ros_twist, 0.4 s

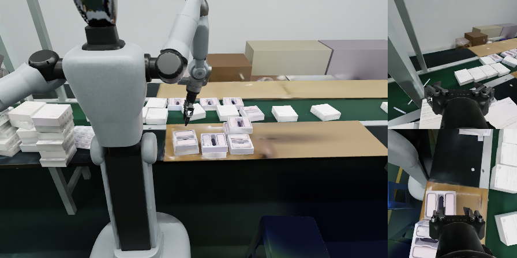R 228 -270 128, -2 24 -97, 99 13 1, 57. L 301 457 311, 75 -32 -58, -39 -92 -1, 102. Camera -903 -273 842, 83 -3 -56, -4 -100 0

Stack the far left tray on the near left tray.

right_twist: {linear: {x: 0.049, y: -0.026, z: 0.088}, angular: {x: -0.01, y: 0.00, z: 0.00}}
right_gripper: {position: 0.058}
left_twist: {linear: {x: 0.000, y: 0.000, z: 0.000}, angular: {x: 0.00, y: 0.00, z: 0.00}}
left_gripper: {position: 0.102}
